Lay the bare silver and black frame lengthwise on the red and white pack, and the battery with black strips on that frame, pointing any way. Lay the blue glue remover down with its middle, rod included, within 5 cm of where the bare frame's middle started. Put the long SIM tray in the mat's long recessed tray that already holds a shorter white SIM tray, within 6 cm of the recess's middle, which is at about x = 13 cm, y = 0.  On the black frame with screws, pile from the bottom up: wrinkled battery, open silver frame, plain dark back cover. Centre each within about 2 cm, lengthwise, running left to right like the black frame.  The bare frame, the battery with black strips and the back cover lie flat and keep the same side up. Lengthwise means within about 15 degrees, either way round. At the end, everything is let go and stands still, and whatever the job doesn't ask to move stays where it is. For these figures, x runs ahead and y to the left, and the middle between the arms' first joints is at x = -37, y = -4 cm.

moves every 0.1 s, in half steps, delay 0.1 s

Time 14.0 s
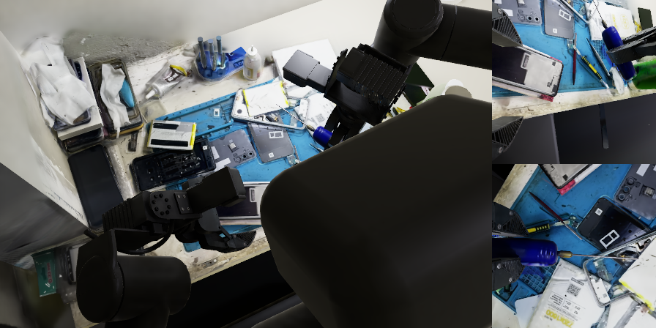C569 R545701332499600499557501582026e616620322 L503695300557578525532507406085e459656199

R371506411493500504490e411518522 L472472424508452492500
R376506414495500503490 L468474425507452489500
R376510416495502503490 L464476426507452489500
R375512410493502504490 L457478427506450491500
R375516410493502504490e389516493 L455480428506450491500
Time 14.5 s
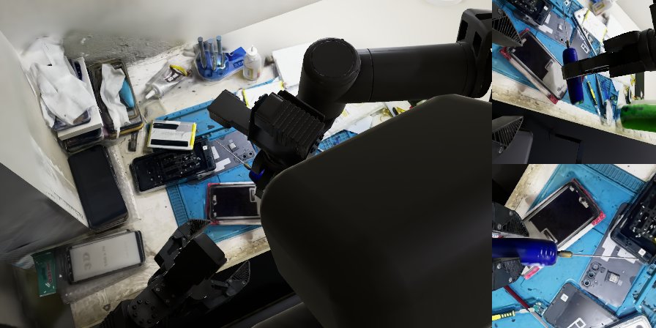C569 R511702310495600494560507579026e591628324 L495686283544568559573512432085e478634162

R375520412495502505490e383508490 L453482428507450489500
R386522424497500503490 L446484430506450491500e559358448
R394526426495502503490 L442488431504450491500e539368464
R421528443 L445488434504454491500
R443528452e442494483 L441490437504452491500
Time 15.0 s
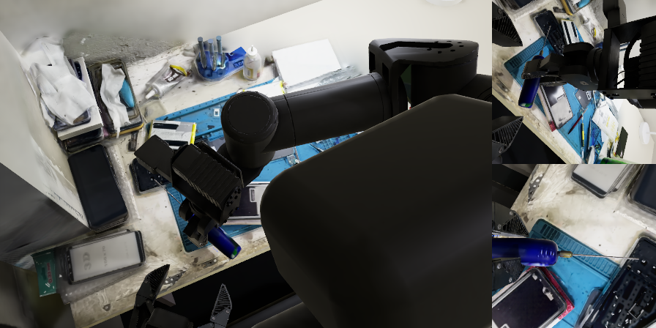C569 R483708291492599490562513577026e566632320 L482679269518558580595509472085e497602147

R472524477e467486499 L434490446506452491500e533424501
R491516496 L431490451506452491500e512440501
R500510502 L443492464506460493500
R499504498 L448492478505464495500
R497502495498500501519 L461494489503476495500e485488494
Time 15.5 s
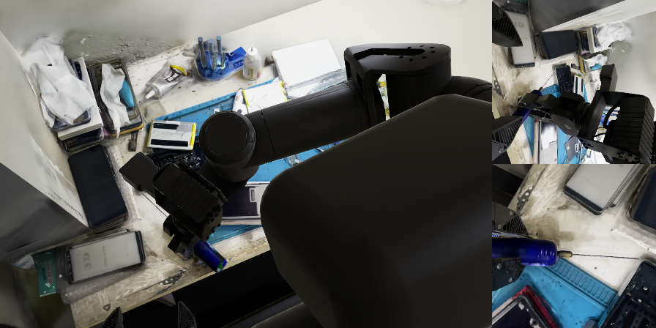C569 R478713288492599490563513577026e559631318 L466674259488551585599502512085e505587148

R497500495498500501519e498488510 L477498495503484497500e460490487
R499500496500500502517e498486510 L494500499
R500500502502500500507
L501504496
L501504496
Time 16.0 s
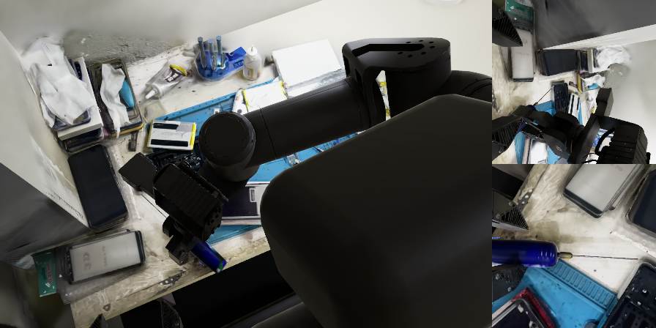C569 R478713287491599490563514577043e559630319 L461673259480550585597501522085e503586147

L501504496
hold
hold
hold
hold
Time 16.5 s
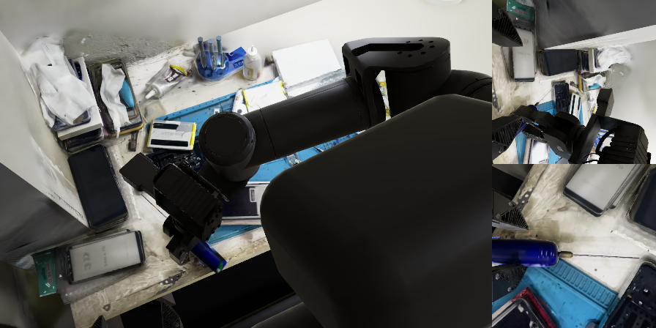C569 R478713287491599489563514577043e559629319 L461674258480550584597500522085e503586147

hold
R502488500
R501476502
R504454509
R503436513
R486450542506492508500
R471472571511482515500e495448532
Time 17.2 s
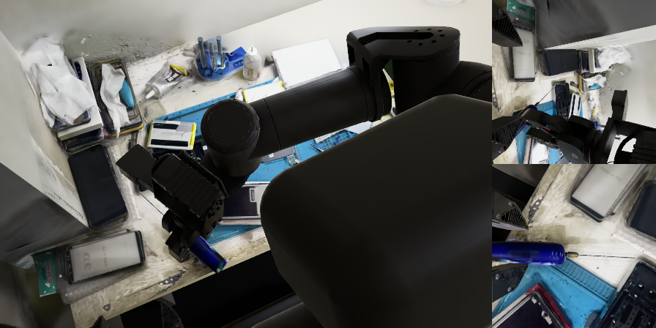C569 R479704288491599489561514578043e560626322 L461674258480550584597500522085e503586147

R461486608516476518533e491444531
R455492631522470521533
R450498636519468523526
R450500638519468523510
R450504636522470521500
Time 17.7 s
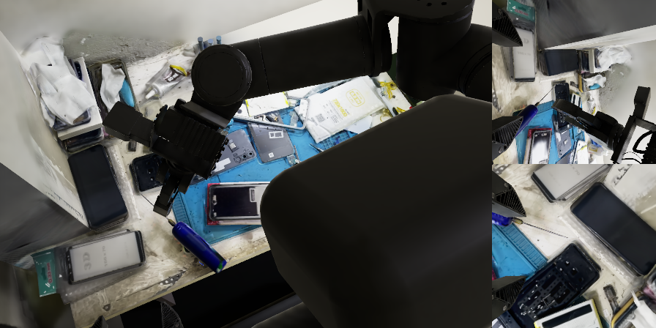C569 R467702315473596498536512593075e558615327 L461674258480550584597500522085e503586147

R452506628520468521500
R461512606516472518500e496490501
R468514593515480516500e499502498
R477516554508486510500
R490516537507492506500
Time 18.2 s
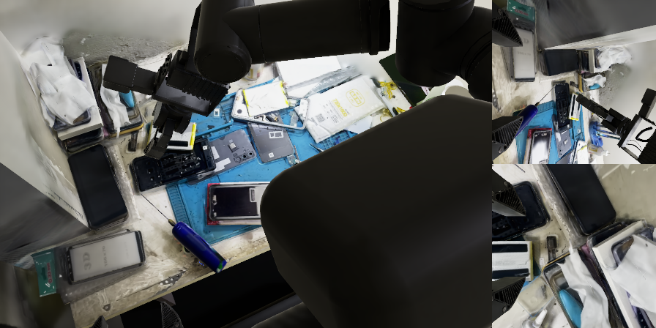C569 R456703341457590503512503599076e556610329 L461674258480550584597500522085e503586147

R494506515503496503500
R501502506
hold
hold
R498524501
R492546500
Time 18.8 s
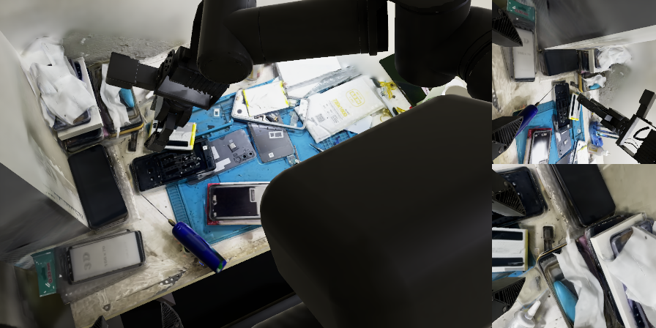C569 R455706346454589504508500600076e555610328 L461674258480550584597500522085e503586147

R497546493
R502532492
R500514498
R499506498
R499502498500500500466
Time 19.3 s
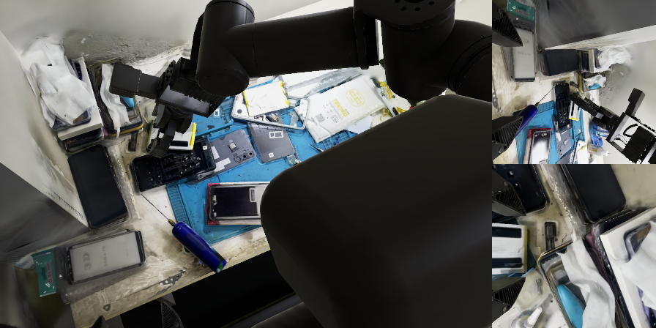C569 R454713346455589504508500600076e553613326 L461674258480550584597500522085e503586147

R499502498500500500466
R500502498500500500473
R500502498500500500482
R500502498500502500482
R500502498500502500482
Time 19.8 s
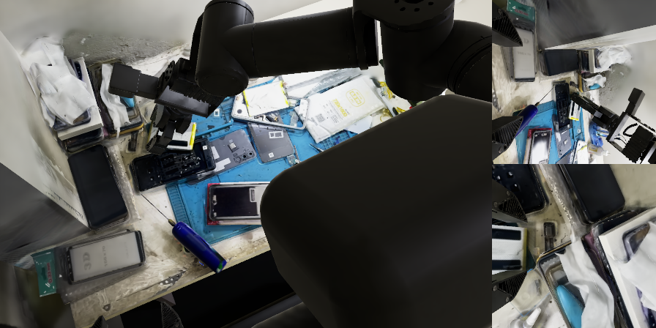C569 R454713346455589504508500600061e553613326 L461674258480550584597500522085e503586147

R500488498
R502474499
R499450504
R496432509
R494450509e510490509
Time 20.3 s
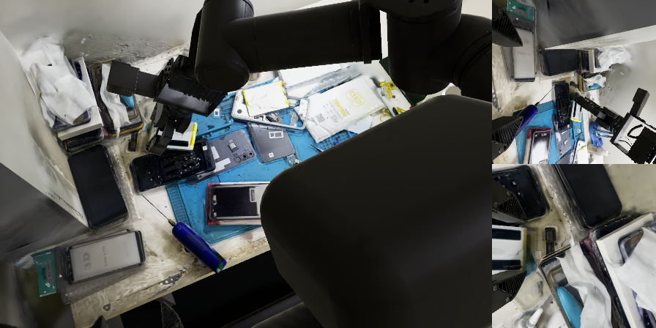C569 R455708344455589503509501600061e554612327 L461674258480550584597500522085e503586147

R496478509e506504501
hold
hold
R500494502
R500496502
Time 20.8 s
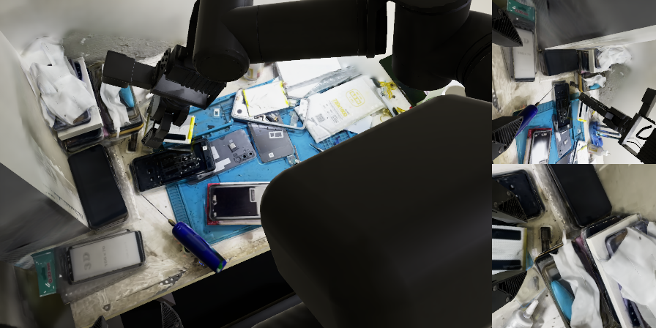C569 R454704345455589504509500600061e556611328 L461674258480550584597500522085e503586147

R499498504
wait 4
R513494489
R524492477
R547492455498496500490
R563494441
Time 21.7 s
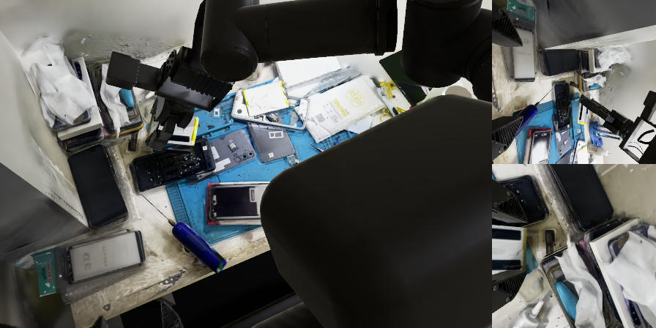C569 R457702342455589504509500600061e561611330 L461674258480550584597500522085e503586147

R583498425
R594502413500496500490
R600510404
R600516406498496500490e596546483
R590522414e585546477
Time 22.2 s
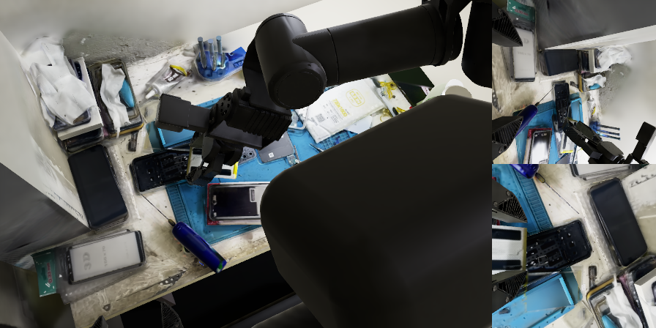C569 R479702324455589504506498600061e581616332 L461674258480550584597500522085e503586147

R580528422496496499490
R556530443
R542532460
R522528476
R511522488
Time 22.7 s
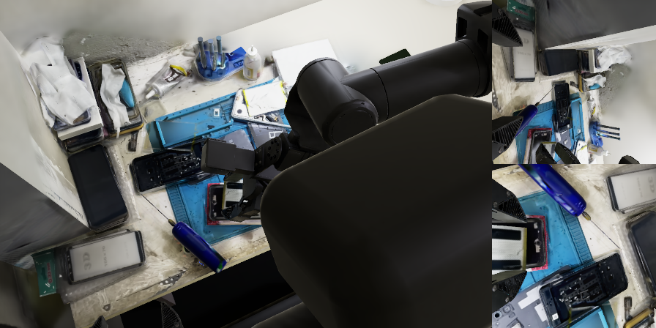C569 R493708310455589502504500600061e595623327 L461674258480550584597500522085e503586147

R503512495
R501508496
R501506496500500500514
R501504496500500500514
R501504494498498500512
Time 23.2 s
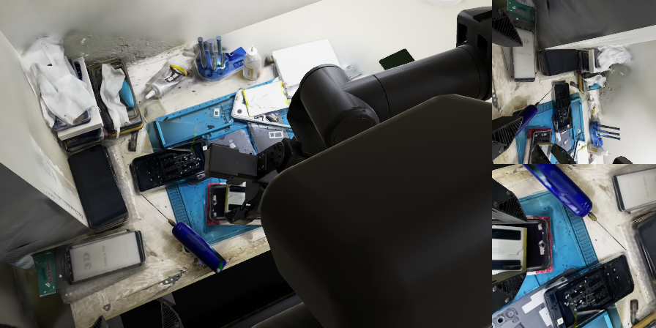C569 R494710310455589503505499600062e596624327 L461674258480550584597500522085e503586147

R501502494498498500506
R501502496
hold
hold
R500488498
R500476498
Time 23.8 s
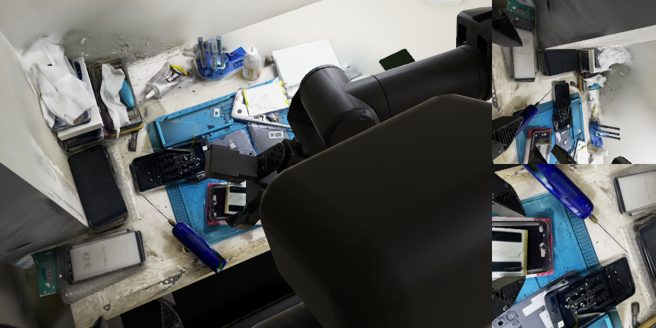C569 R494710309455589502504500600073e596623327 L461674258480550584597500522085e503586147

R508462528500496498500
R517456561503492497500
R530462603505488495500
R537472624504484493500
R548486640505484489500
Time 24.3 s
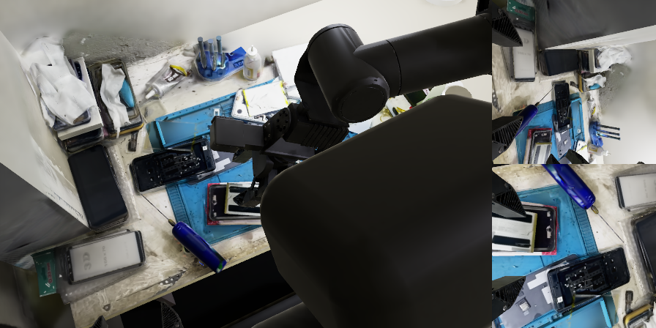C569 R498703320458591497495501600073e599615331 L461674258480550584597500522085e503586147

R550494641505484489500
R551504637504486491500e510464509
R549510634502486490500e503476507
R542516610500488490500
R536516594502490492500
